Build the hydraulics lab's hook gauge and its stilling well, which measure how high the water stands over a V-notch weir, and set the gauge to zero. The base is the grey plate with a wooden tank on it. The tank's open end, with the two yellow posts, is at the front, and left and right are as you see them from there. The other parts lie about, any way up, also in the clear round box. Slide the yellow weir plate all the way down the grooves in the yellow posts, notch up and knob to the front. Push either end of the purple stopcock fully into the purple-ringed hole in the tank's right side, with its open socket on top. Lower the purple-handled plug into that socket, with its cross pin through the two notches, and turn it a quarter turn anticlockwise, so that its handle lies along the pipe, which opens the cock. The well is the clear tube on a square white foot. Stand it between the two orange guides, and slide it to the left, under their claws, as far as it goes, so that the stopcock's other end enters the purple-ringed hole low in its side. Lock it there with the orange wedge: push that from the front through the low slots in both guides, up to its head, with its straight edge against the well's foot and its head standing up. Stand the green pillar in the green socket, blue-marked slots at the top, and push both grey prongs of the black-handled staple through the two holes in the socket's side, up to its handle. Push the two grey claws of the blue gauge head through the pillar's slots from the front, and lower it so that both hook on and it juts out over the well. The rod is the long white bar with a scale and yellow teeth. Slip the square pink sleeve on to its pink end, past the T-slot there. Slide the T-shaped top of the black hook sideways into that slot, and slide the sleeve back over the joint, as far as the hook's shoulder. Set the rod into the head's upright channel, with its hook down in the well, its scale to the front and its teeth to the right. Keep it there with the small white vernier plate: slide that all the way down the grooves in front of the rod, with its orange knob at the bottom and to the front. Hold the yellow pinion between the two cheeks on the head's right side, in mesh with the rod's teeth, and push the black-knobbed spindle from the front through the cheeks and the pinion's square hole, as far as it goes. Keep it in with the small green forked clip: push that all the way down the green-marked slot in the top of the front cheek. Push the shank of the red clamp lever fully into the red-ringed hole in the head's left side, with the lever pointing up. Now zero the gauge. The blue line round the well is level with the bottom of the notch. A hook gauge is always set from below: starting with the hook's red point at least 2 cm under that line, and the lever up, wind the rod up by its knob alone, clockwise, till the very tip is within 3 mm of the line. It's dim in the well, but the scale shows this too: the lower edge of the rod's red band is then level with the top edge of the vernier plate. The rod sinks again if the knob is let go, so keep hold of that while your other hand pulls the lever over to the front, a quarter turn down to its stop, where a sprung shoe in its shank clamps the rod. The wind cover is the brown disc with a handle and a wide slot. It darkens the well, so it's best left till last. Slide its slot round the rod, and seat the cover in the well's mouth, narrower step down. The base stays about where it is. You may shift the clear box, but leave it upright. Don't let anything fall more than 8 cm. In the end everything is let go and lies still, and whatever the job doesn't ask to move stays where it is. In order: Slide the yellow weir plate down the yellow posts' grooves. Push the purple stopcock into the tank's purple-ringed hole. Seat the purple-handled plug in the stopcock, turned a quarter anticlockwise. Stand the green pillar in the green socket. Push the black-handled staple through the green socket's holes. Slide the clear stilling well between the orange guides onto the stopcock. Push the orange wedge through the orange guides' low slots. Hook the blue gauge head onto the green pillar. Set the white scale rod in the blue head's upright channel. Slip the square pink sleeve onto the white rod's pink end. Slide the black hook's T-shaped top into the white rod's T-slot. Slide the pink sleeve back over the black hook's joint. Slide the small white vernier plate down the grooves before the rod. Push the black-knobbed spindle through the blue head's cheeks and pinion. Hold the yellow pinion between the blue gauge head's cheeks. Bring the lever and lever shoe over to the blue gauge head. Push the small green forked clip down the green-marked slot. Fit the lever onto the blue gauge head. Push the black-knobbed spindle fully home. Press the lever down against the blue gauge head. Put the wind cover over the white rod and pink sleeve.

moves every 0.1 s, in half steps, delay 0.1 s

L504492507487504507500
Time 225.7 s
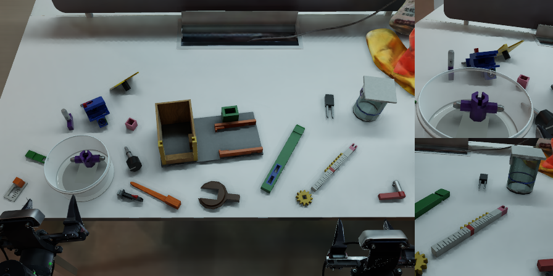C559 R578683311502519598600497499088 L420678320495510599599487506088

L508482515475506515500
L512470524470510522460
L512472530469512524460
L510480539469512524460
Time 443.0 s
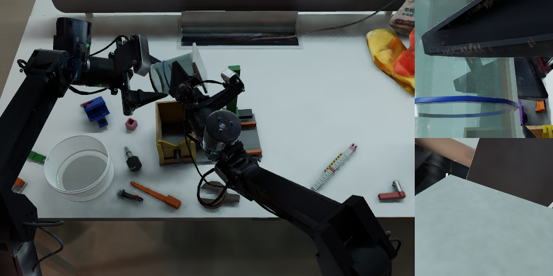C559 R485647379459487590526593525070 L476651377586545526517523404071

L502504501500500498460
L500502502500500500460
hold
hold
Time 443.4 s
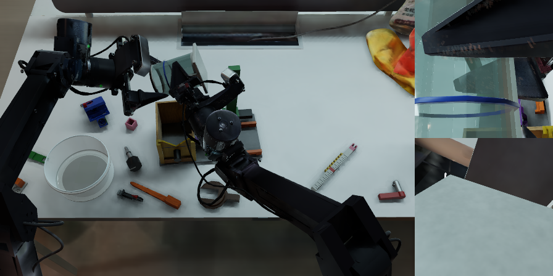C559 R485647379459488590527593525070 L476651377586544526517522404071

hold
hold
hold
R500498498500500502514
R500498498500500502511
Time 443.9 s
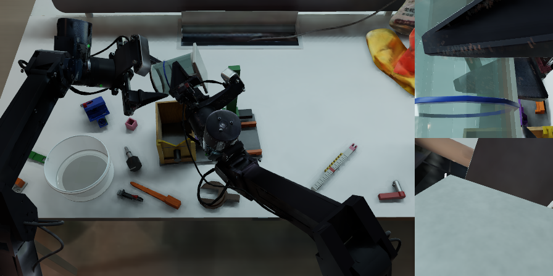C559 R485647379459487590527593525070 L476651377586544526517522404071

R500498498500500500510
R500504500
R500506500
R500506500
R507506488
R512508474
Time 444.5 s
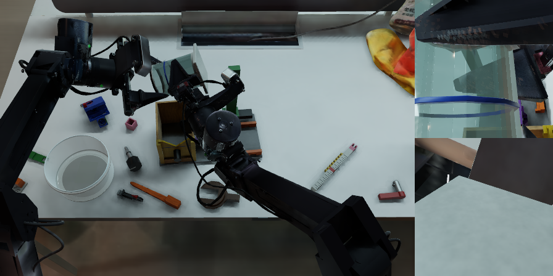C559 R485647379459486590526593526081 L476652377586545526517522404071

R514508467
R511506470 L502494500
R511504477 L502494500
R507504486 L502494500
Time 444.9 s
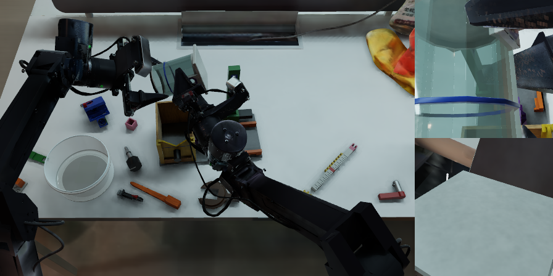C559 R488647374459487590525593526081 L476652377585545526517521404071

R508508490 L502496500
R507512488 L502496500
R509512487 L501496498
R509514487
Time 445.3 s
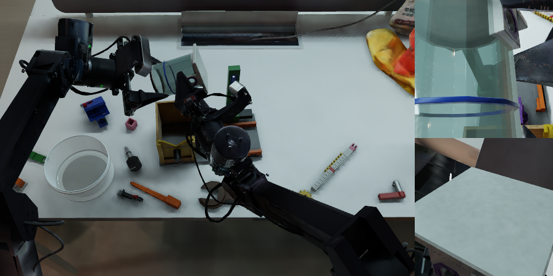C559 R488646371458485590525593527081 L476652377585545526517522404071

R509514487
R506514492
R504514499 L501496498
R505516503
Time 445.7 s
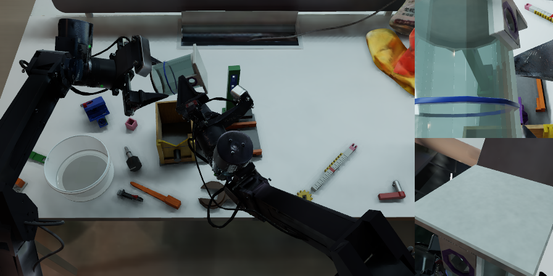C559 R489646369458485590524593527081 L476652377585545526517522404071

R505516503 L501496498
R505516503
R505516503
R503512503
R503510503
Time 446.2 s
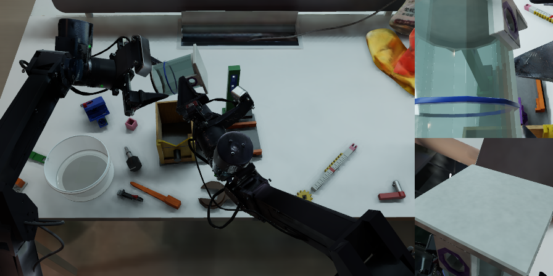C559 R490647369459486590525593526081 L476652377586545526517522404071

R502508501
R500506500
hold
hold
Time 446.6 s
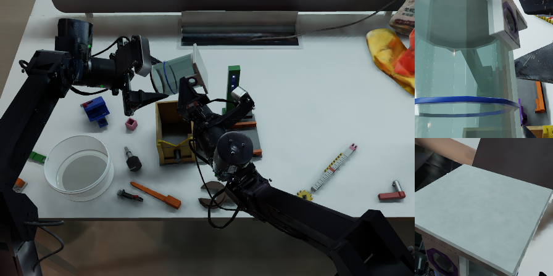C559 R490648369459487590526593526081 L476652377586545526517522404071

hold
R518502491501494496500
R537502484502488491500
R556502477506480484500
R566502475509476479500
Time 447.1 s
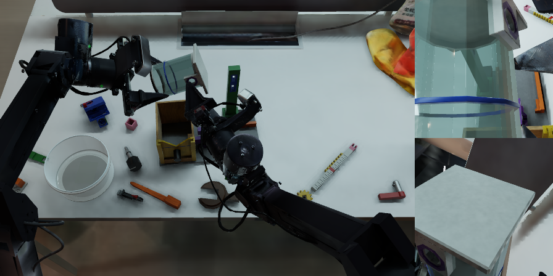C559 R495650367455489588529592526081 L476652377586545526517522404071

R542502479508480483500
R539508482508476483500 L509492494511504510490
R545522480509470479500 L515484488523510517490
R556530486510468475500 L521482484531512525490
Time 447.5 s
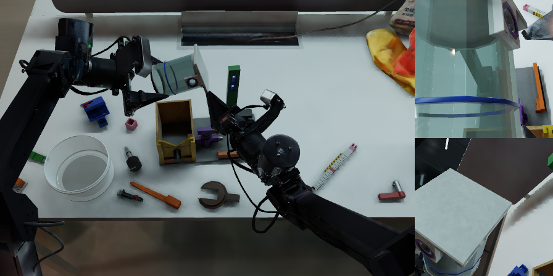C559 R505653364442493581536587533081 L477651376585545525515525404071

R552532487512468472500 L519484487534512529490
R541536483512466472500 L514492490533512531490
R540544488509466471500 L512496491531512531490
R537550491509466471500 L512498491531512531490
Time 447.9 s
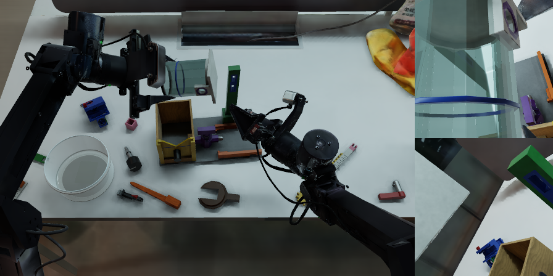C559 R517659362427500569542579545081 L482646373581552527500546411071

R534556496507466471500 L513500493530514529490
R532558498507466471500 L513500495530514529490
R531558500507466471500 L512504497531514531490
R529562501507466471500 L512510499531514531490
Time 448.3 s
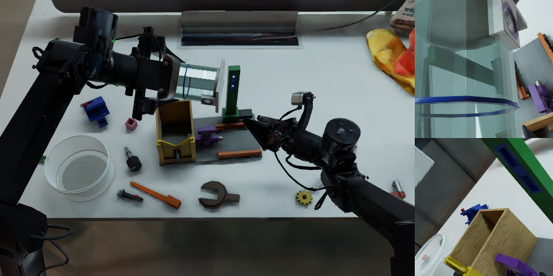C559 R524669363416511554545569557081 L486645371576559529483560422071

R529564501507466471500 L511512501531516531490
R527562499508468475500 L511514503531516531490
R525558500507470478500 L512514505529516532490
R520556499505474480500 L512522507527516532490
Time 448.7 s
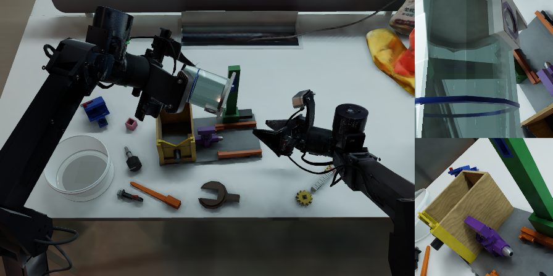C559 R530679364411524538544558568081 L490644369570564532463570439071

R518552499503476481500 L513524509527516532490
R518554499502476483500 L513528511527516532490
R519556501502476485500 L516526513529516534490
R521562501502476485500 L516528514529516534490
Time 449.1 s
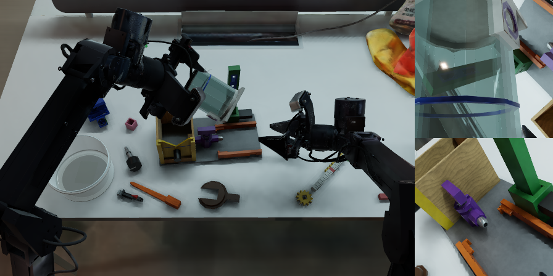C559 R535689366410535527542550576081 L494646369563569534445571457071

R521566503502476485500 L517528516529516534490
R512542497500484492500 L518530520529516532490
R504518493500492498500 L518530522529516532490
R499498494 L520530524529518532490
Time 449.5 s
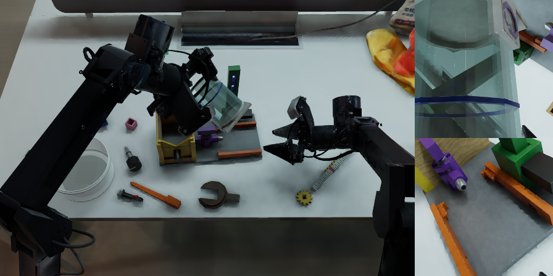C559 R538699367411542518537545581081 L499650369556574537429566477071

R498496499 L522532523529518534490
R497498497 L524534523529518534490
R497498497 L525536525529516534490
R497498497 L525536527529516534490
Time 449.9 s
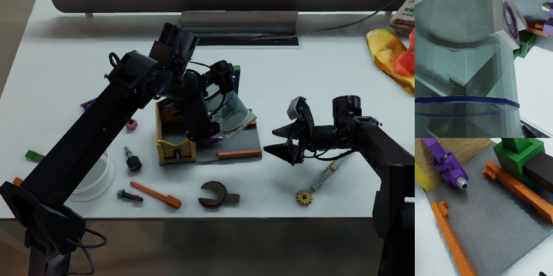C559 R538699367411542518537544582081 L505655371550577541417555498071

R497498497 L525538527529516534490
L527540526529518534490
L529542526529518534490
L531544525530516536490
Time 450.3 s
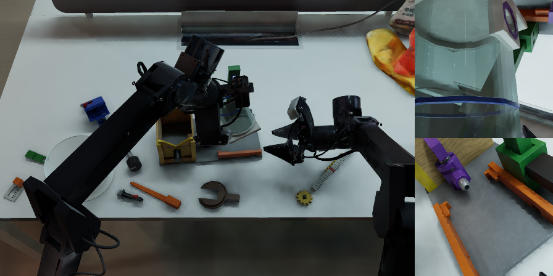C559 R538698367411541517536545582081 L512662372543578545410539518071

L533544523530516536490
L533546523529516534490
L528544522527514532490
L516532521521508526490
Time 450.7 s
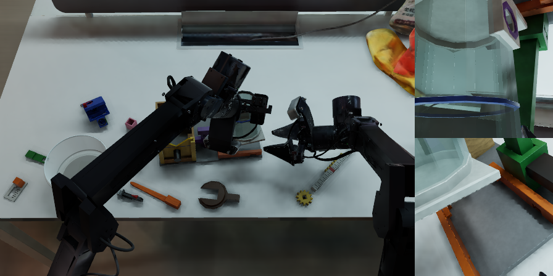C559 R538698367410541517536545582081 L520671374537578550409520536071

L505532519516502521490
L499526519514498515490
L497526519514498513490
L496528516511498512490
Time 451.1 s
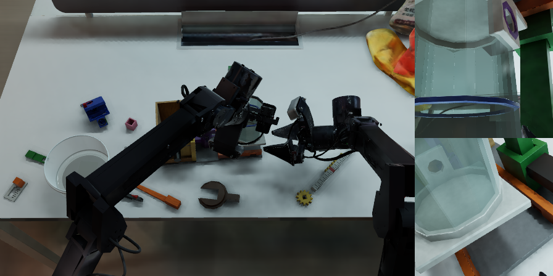C559 R538698367410541517536545582081 L523676374534578553410510543071

L494516516509496510490
L492512517508494508490
L489514515508492508490
L489520515508492506490
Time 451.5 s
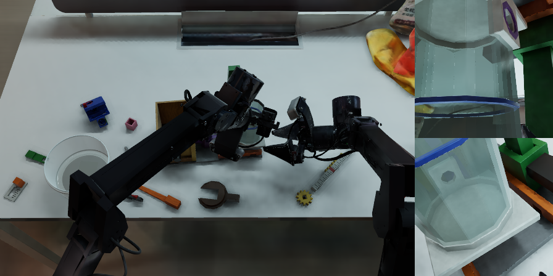C559 R538698367410541517536545582081 L524679375534577554411508545071

L489518515506492507490
L489510515508492506490
L489502515508492506490
L487504514506492507490
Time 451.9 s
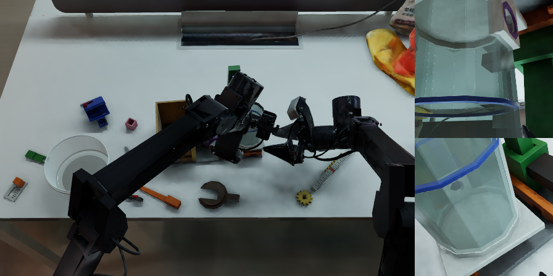C559 R538698367410541517536545582081 L525682375534577554411508545071

L487502514506492507490
L487502514506492507490
L487502514506492507490
L487500514506492507490
L490502509505494505490
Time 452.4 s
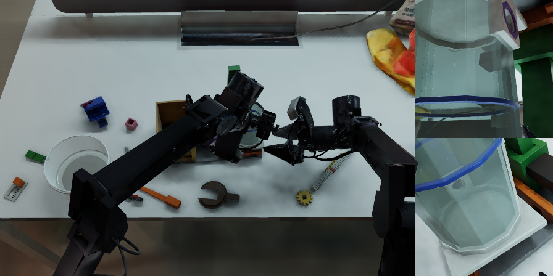C559 R538698367410541517536545582081 L524682376532577555410506544071

L493504504
L497502503
L500496502
L500496502
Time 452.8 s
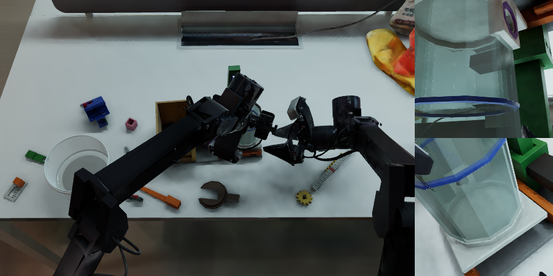C559 R538698367410541517536545582081 L523683376530577556409504542071

hold
hold
hold
hold
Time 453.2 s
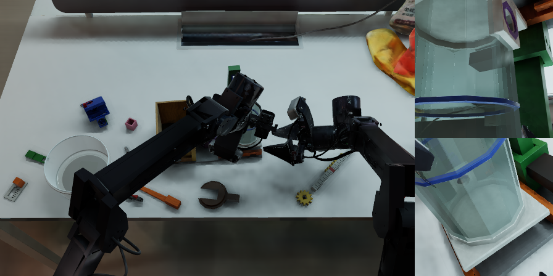C559 R538698367410541517536545582081 L523683377530577557409504542071

L500504498
L500508498500500502490
L500512498
L502508500
L500512500
